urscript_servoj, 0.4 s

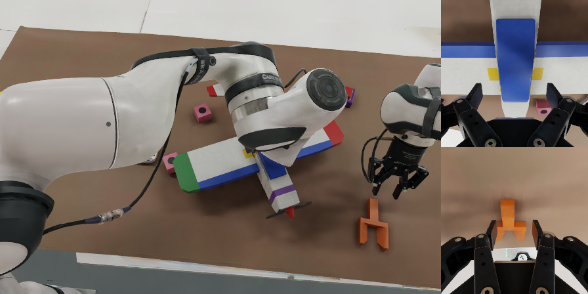R joints 11 -2 -14 -137 2 106 3, 351 -413 61, -48 5 -87, -11 -99 0, 50. L joints -40 15 -22 -101 27 116 85, 414 -89 154, 26 12 -96, -42 91 0, 87. Camera -4 8 856, 49 3 -87, 9 -100 2
servoj([0.1952, -0.0362, -0.2517, -2.3827, 0.0325, 1.8551, 0.0608]) # right
rq_move(109) # right
servoj([-0.6995, 0.2666, -0.3913, -1.7609, 0.4650, 2.0261, 1.4857]) # left
rq_move(3) # left

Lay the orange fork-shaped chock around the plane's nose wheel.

servoj([0.2027, -0.0243, -0.2471, -2.3828, 0.0575, 1.8701, 0.0764]) # right
rq_move(111) # right
servoj([-0.6057, 0.0666, -0.3588, -1.9945, 0.3620, 2.0975, 1.4771]) # left
rq_move(151) # left
